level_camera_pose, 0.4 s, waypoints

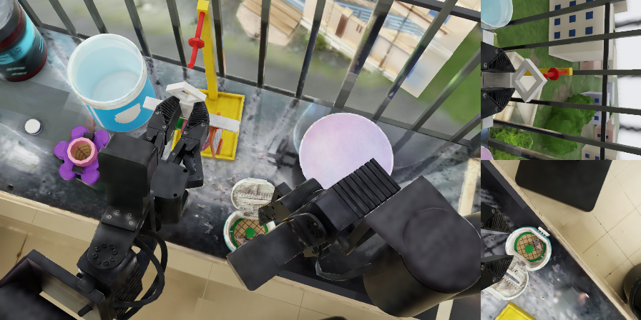R 51 784 130, -24 97 6, -54 -19 82, 28. L -66 639 264, 26 38 89, 96 0 -28, 18. Camera 891, 0 96 29, 100 0 0
R513696283476597506446481582028 L483660316526538589596500472018

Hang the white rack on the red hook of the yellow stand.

R503701283500600500422500562028 L483660316526538589596500472000
